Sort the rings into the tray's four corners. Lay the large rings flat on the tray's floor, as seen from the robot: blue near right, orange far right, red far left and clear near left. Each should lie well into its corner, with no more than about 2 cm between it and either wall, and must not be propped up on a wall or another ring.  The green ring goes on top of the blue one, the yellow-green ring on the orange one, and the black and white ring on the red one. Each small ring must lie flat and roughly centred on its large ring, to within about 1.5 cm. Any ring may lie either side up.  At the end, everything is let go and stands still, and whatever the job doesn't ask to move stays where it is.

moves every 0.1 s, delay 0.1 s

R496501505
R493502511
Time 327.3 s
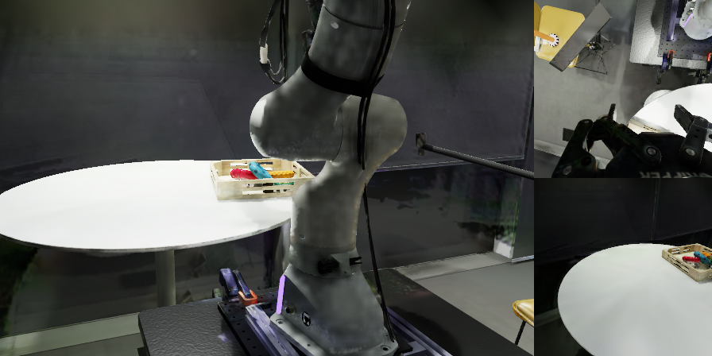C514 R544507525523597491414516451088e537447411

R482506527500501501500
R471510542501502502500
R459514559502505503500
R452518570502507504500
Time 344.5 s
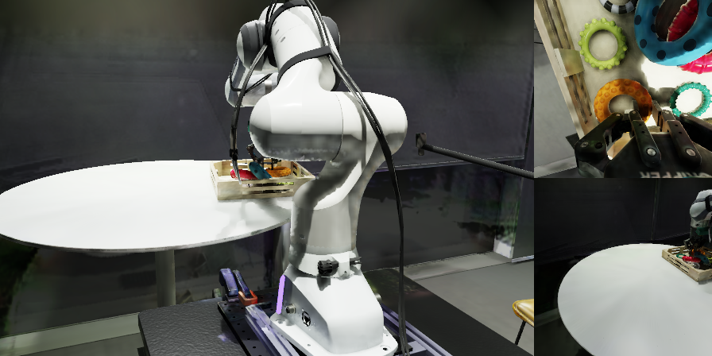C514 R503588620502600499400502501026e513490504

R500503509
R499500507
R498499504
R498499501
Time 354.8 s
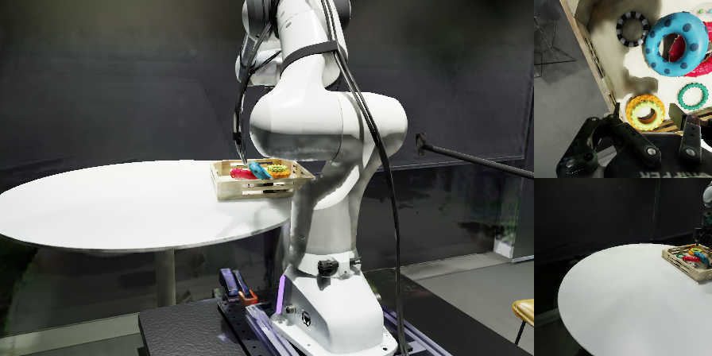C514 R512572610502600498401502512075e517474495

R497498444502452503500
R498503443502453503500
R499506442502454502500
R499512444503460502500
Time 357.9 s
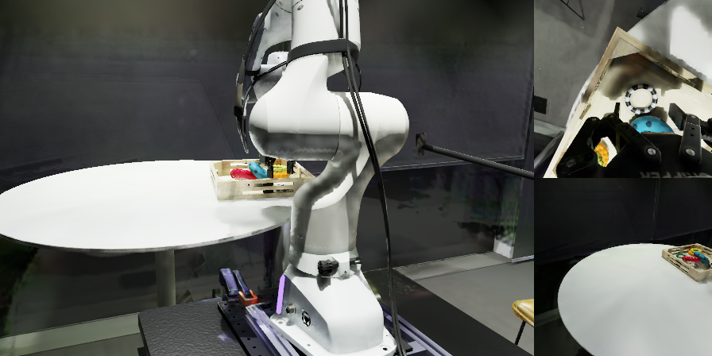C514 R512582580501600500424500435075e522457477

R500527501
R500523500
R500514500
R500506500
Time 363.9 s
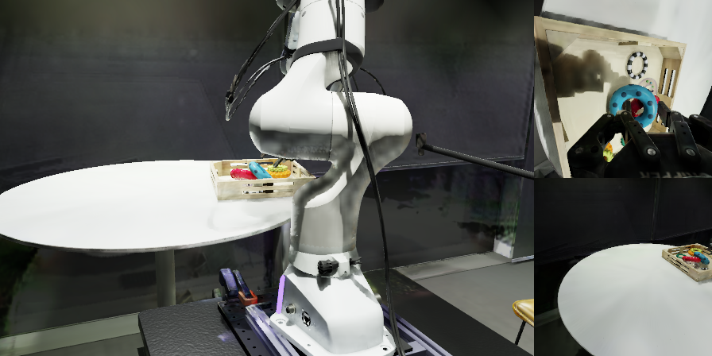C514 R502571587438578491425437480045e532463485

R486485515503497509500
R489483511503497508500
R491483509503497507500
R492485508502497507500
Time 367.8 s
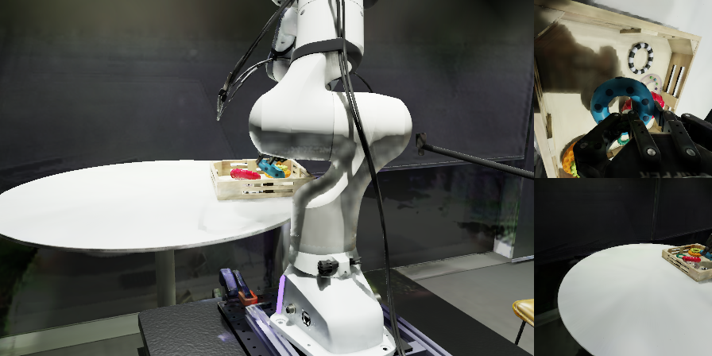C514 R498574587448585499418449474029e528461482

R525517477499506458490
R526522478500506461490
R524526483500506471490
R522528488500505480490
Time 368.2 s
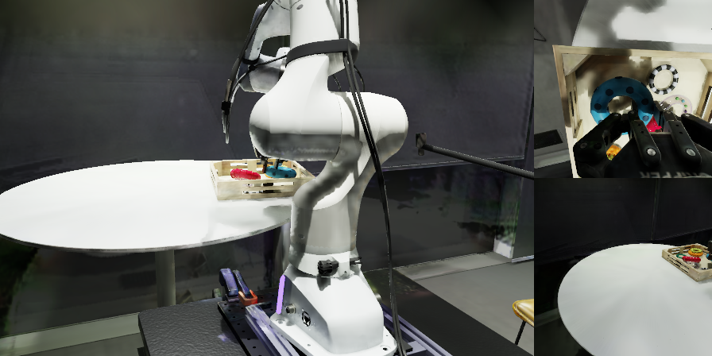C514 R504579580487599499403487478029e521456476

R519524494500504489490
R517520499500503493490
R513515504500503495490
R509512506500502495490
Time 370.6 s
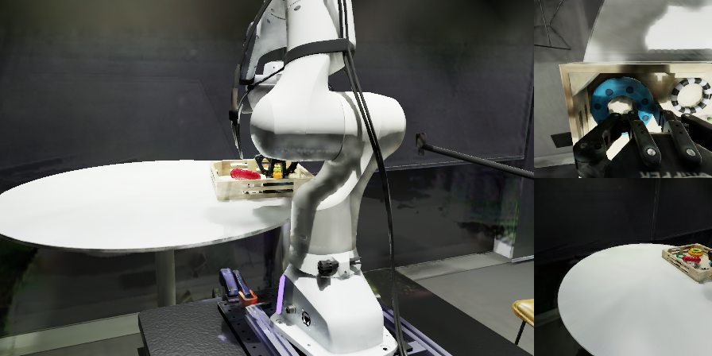C514 R509588578500600500402500482029e518458478

hold
R500493499500500500514
R500488499500500500512
R497472505500500500512
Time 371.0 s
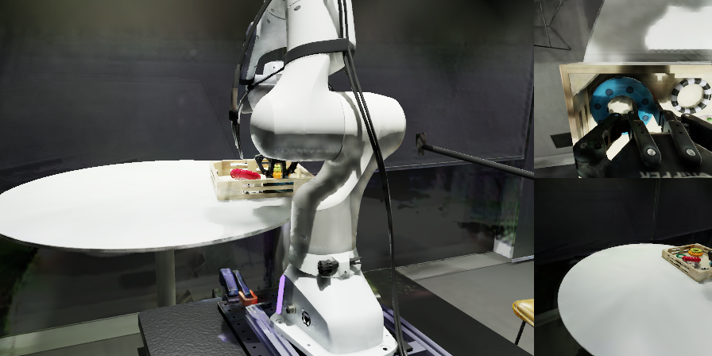C514 R509588578500600500402500481032e518458478

R493458510500501500506
R483453527500504500500
R474455542501506500500
R466473556501508500536
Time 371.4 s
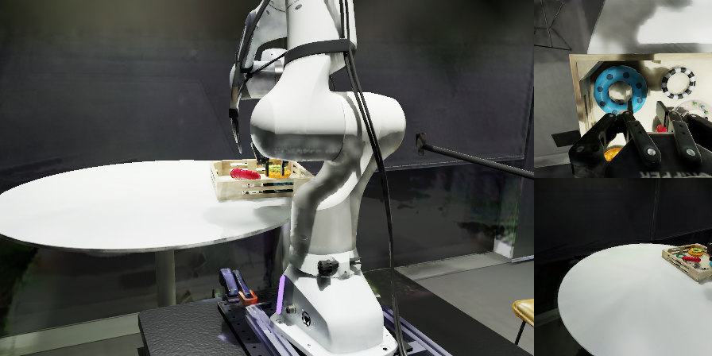C514 R507577582500600499401500483041e518457477

R461492566500510500536
R458513573499510500534
R456528577499510500524
R458534573499509501515
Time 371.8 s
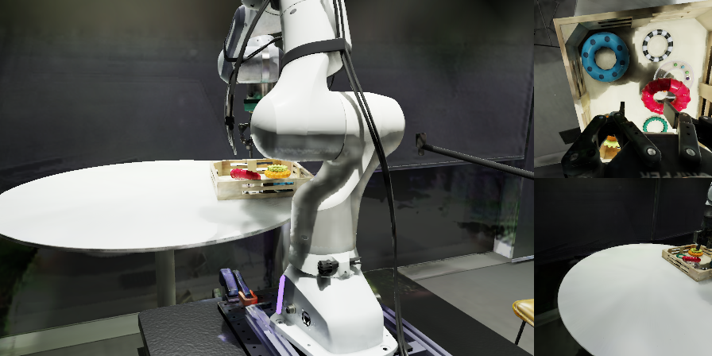C514 R497570598501600500400501491066e513464484

R461535567500507502506
R470528553500505502500
R477521541500503503500
R484512528500502503500
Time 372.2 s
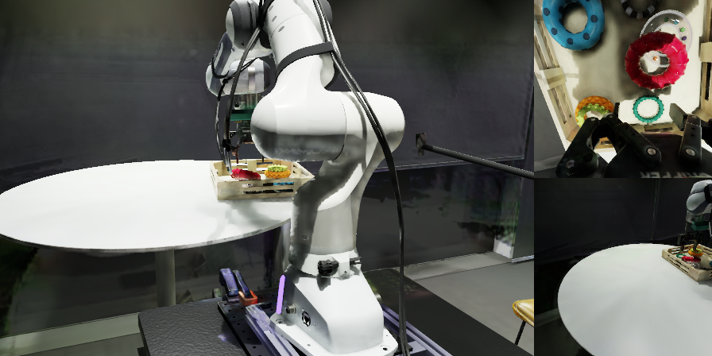C514 R488579613503600500400503497077e508480498

R489505519500502504500
R493502513500502504500
R495501509500502504500
R496502507500502504500
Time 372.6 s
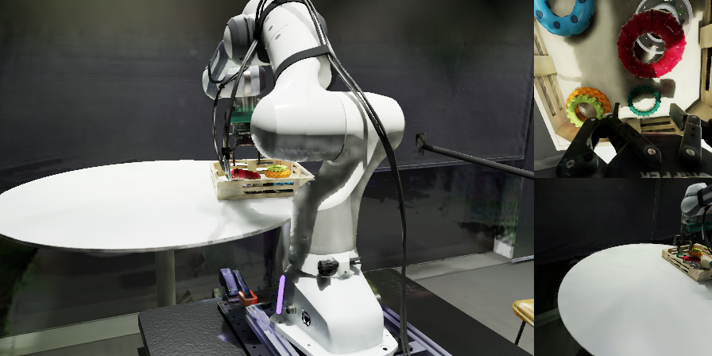C514 R485580617504600500400504497077e506487501

R497503506500502504500
R498504505500501504500
R499503503
R498502502
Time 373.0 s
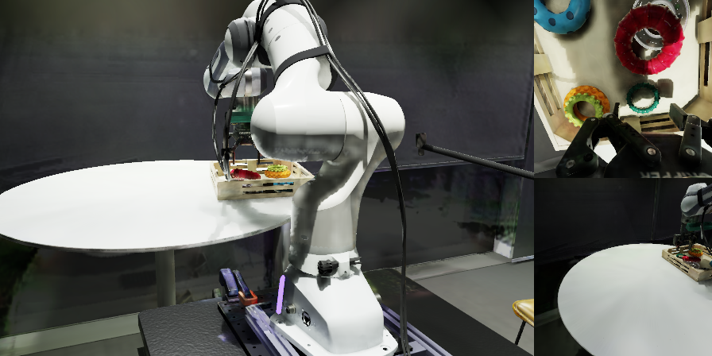C514 R485581619502600500400502499077e507488502

R498500501
R498499500
hold
hold
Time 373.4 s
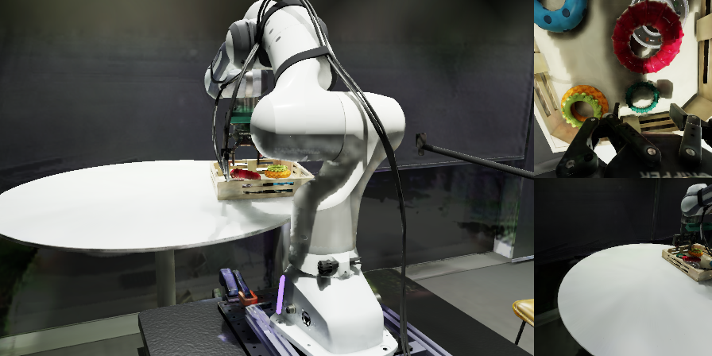C514 R485581619500600500400500500077e507489503

hold
hold
R501504499
R500508499
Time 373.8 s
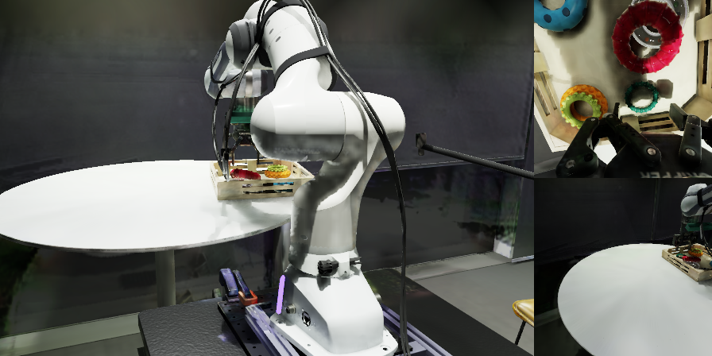C514 R485581619500600500400500499077e507489503

R500518499
R499528499
R499528500
R499526502
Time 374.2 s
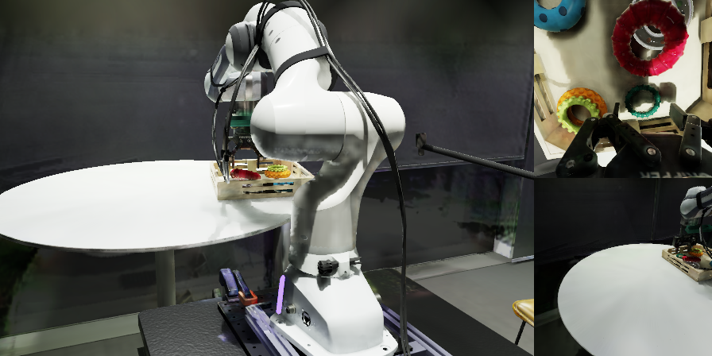C514 R485584619500600499400500499077e507490503

R500516502
R500508502
R500503502
R499501502
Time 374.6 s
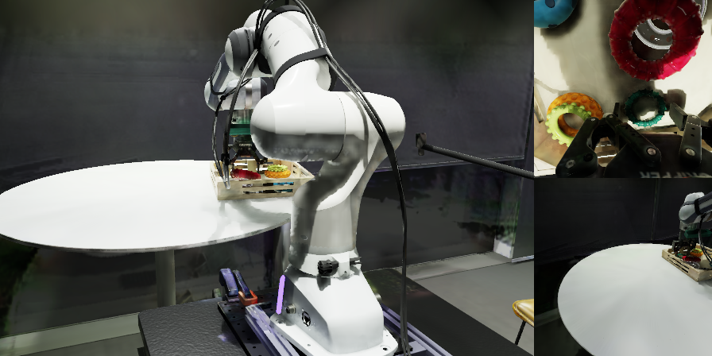C514 R485590618500600498400500499077e507493504

R499501502
R499502502
R500502501501500500460
R500502499501500500460
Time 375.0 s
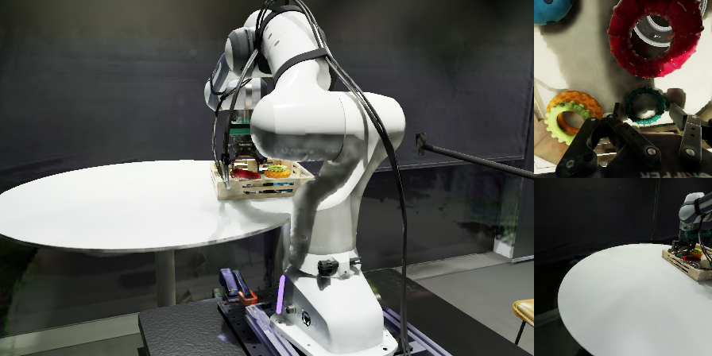C514 R484590619500600499400500499076e507493504

R500497498500500500460
R501492498500500500460
R503480495500500500460
R505467492500500500460
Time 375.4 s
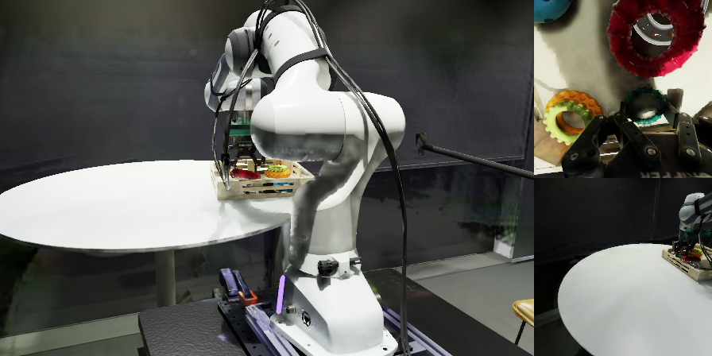C514 R484590620500600500400500499061e507492504

R516453479499504500460
R528444464499508499490
R542452447498514499490
R550462434497521499490
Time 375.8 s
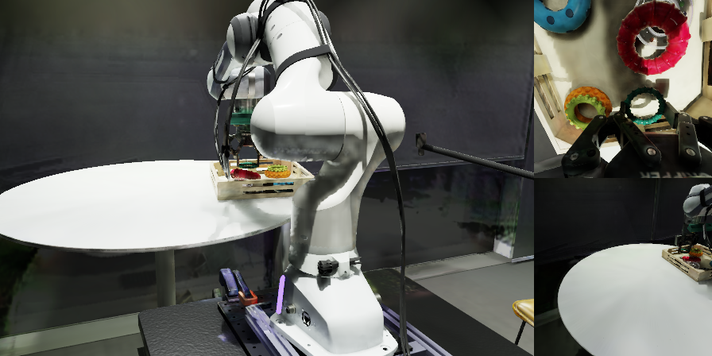C514 R488580617499600502400499501061e509484500

R554480425498525499490
R554494421498526499490
R551508421499525499490
R548515424499524499490
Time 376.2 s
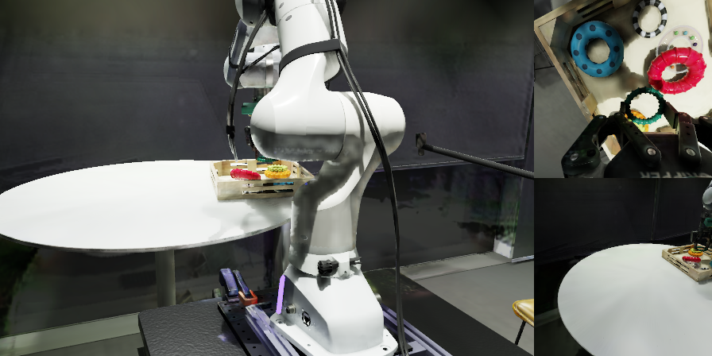C514 R502573604499600500402499520061e513469489

R537519436500518499490
R528519447500513499490
R517515463500508499490
R509512476500505499490
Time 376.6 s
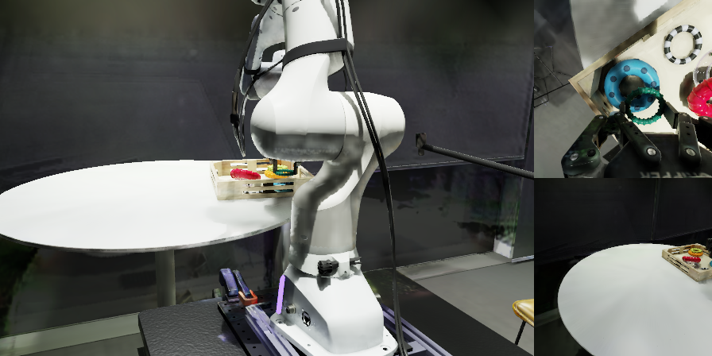C514 R516581585499600499407500538061e518459480

R504506486501504499490
R502503493501503499490
R501499495500503499490
R501499495500503499490
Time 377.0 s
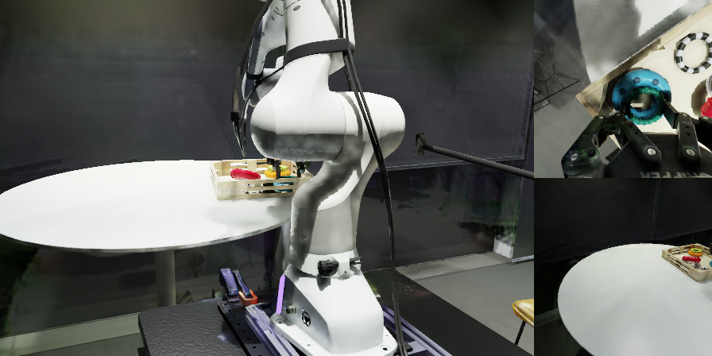C514 R518584581499600500408499539061e519458478

R501499495499503499490
R501499495499503499490
R501499495499503499490
R501499495499503499490
R501499495
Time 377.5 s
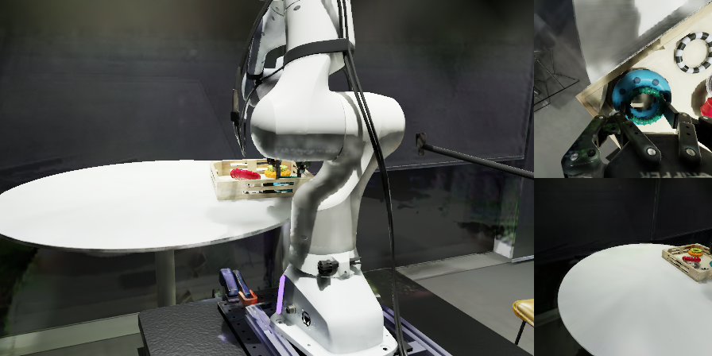C514 R518584581499600500408499540061e518458478

R500499496
R500499497
R500498499
R501497500
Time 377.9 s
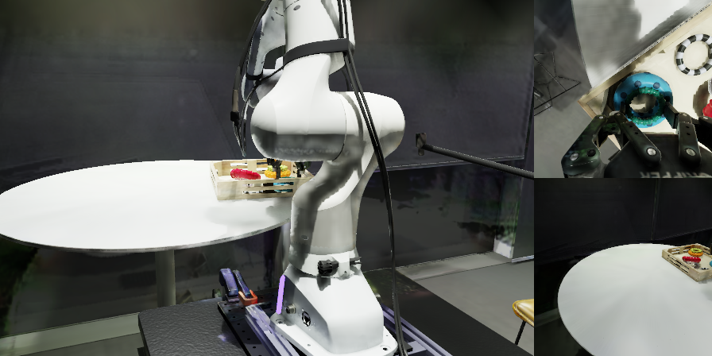C514 R518585580500600500409500542061e518458477

R501497500
R501497500
R501498500
hold
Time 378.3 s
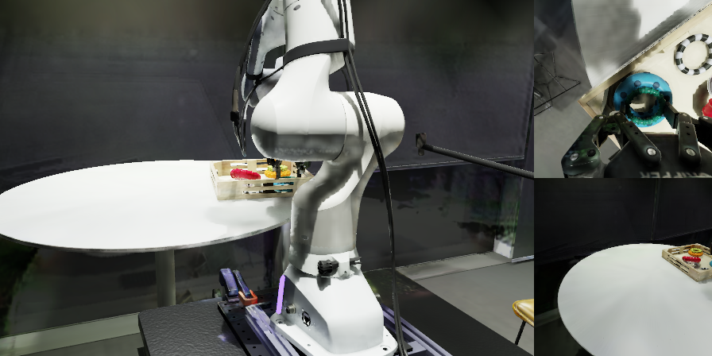C514 R518584580500600500409500542061e518457477

hold
hold
hold
hold
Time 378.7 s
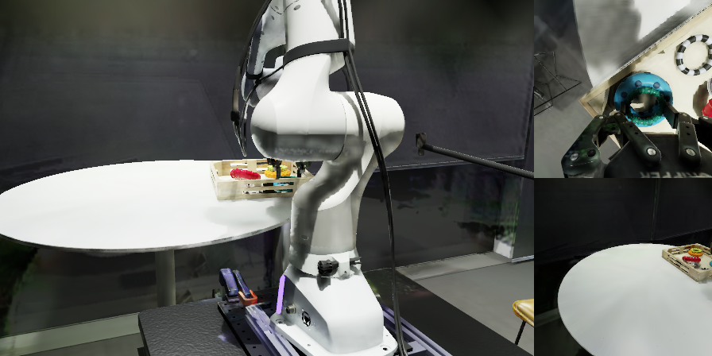C514 R518584580500600499409500541061e518457477

hold
R499493502500500500514
R499486502500500500511
R493474508500499501511
R486465514499498501505
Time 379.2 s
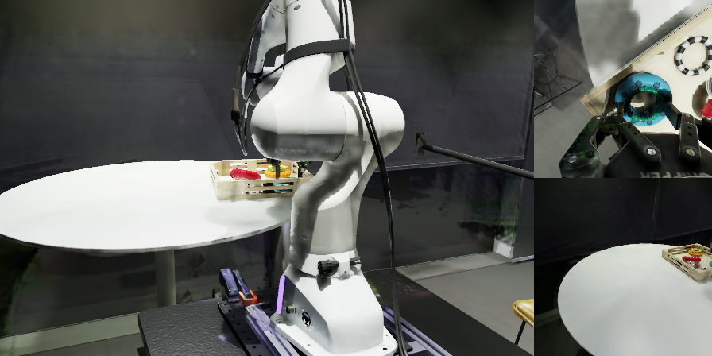C514 R518582580500600499409500541070e518457476

R475470523494491506500
R467479530488484510500
R460495538483476515472
R458511546480472519472
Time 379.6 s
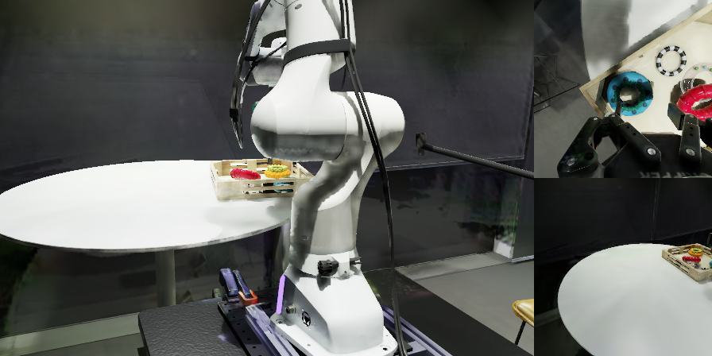C514 R512571582496600491406499533071e518458478

R460523551480472519475
R461529553482474518485
R465524555489481515495
R467508561498487513500
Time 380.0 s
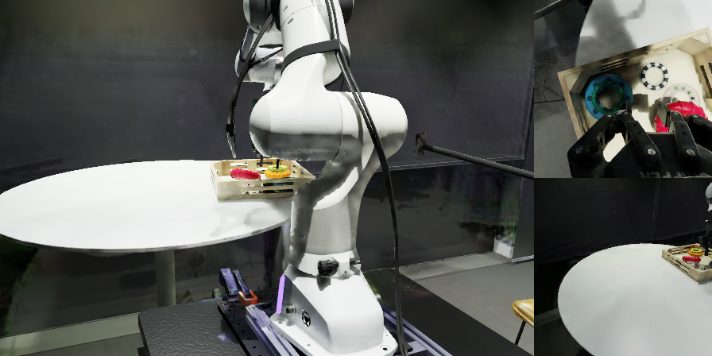C514 R503577584488592463401492512045e517473494

R473490560505492511500
R480481547507495509500
R488489528504497508500
R492501516502498507500
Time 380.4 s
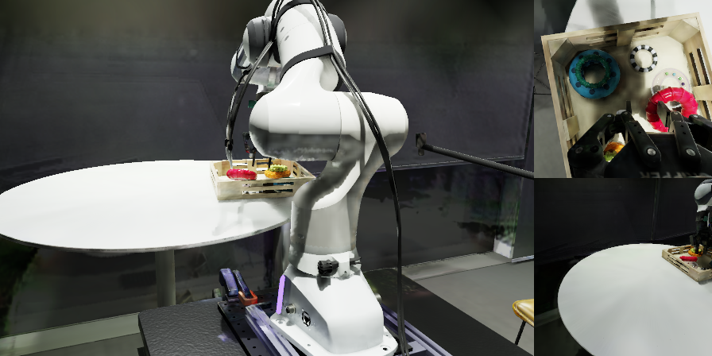C514 R497575596487592462401488504045e516488504

R493509511501498507500
R493512509500498507500
R495510509500498506500
R497505508501499504500
